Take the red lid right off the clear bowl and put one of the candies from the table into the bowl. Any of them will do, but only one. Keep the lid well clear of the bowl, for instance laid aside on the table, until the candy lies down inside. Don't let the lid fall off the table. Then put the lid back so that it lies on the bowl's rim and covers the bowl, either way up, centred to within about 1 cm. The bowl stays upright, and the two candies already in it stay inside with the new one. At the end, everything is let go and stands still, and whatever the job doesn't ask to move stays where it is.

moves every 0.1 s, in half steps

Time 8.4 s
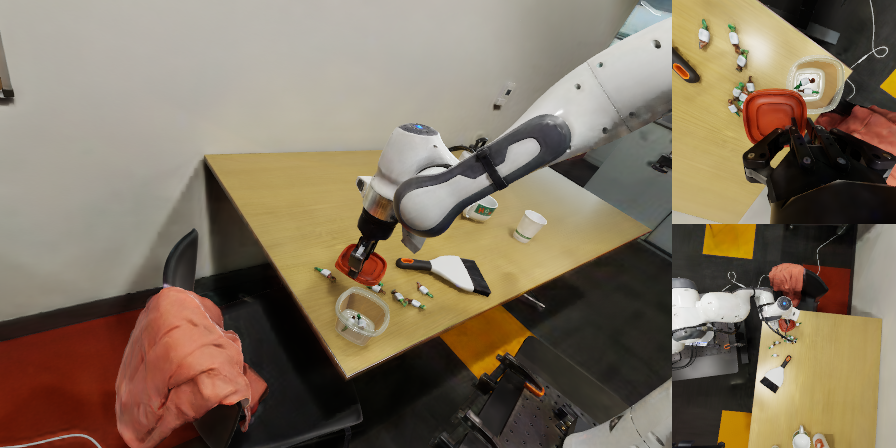C534 R551635408501600499455500411022e622494355

R434518684
R431518686
R429532682
R430544677
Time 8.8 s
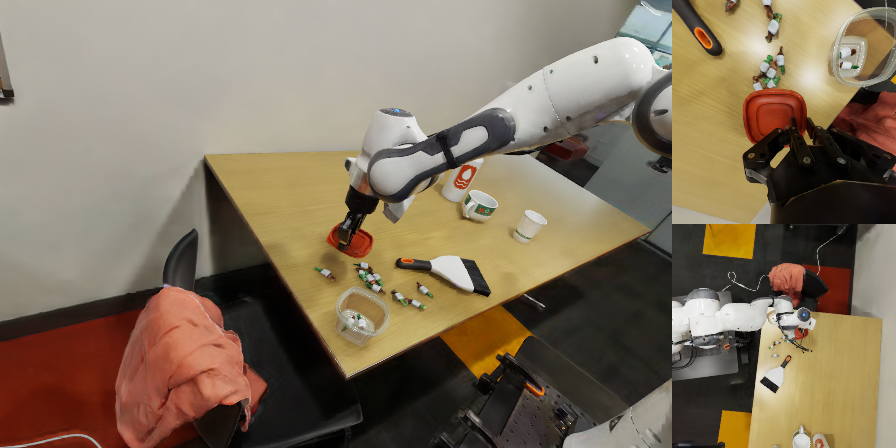C534 R546639433501600499455499411022e617507367

R437574642
R445596609
R454600566
R458592541503494501490
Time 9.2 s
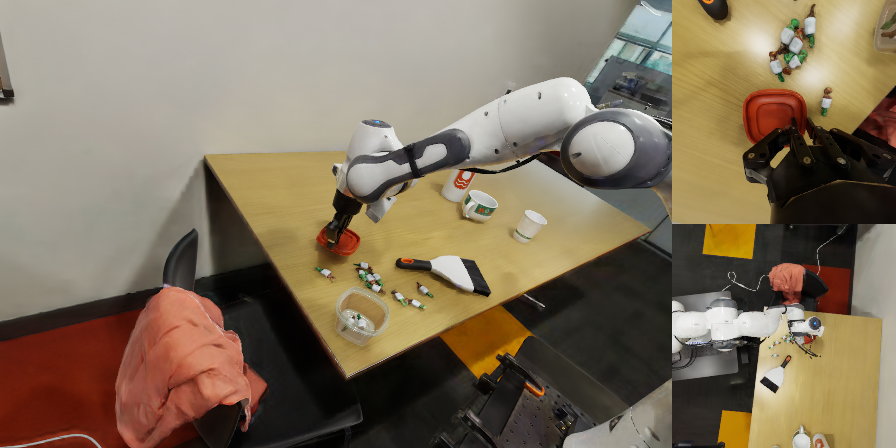C534 R543653447501600498455498411022e613524376

R463560526505494502490
R464534523505494502490
R466508522508496503490
R467496520508496503490
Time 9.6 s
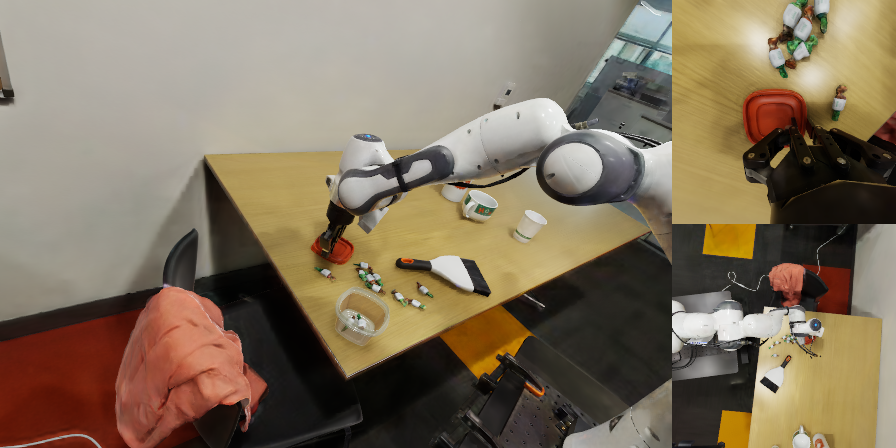C534 R542663448501600497455497411022e611533378

R473496513507496501490
R474496511507494501490
R476496510507494501490
R475496508507494501490
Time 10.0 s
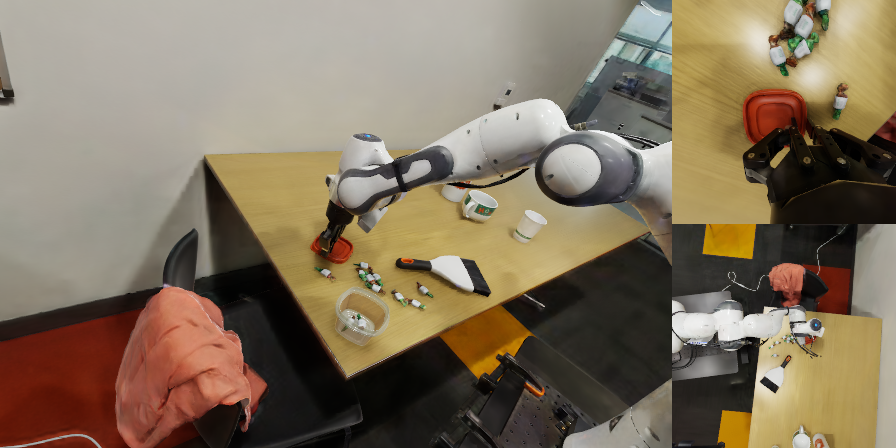C534 R541663449501600497455498411022e610534378

R475496508507494501490
R478496509505496502490
R483496507
R490496506
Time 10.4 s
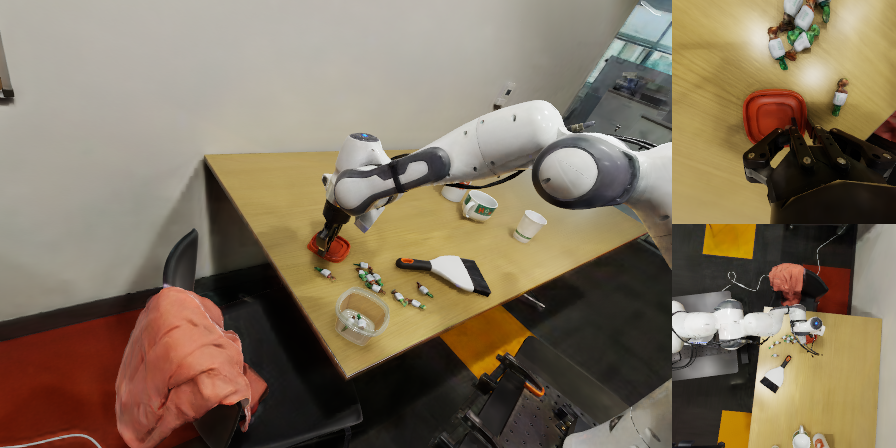C534 R539663449500600498456499410022e609535378

R494496507
R494496507
R494496507
R495496504
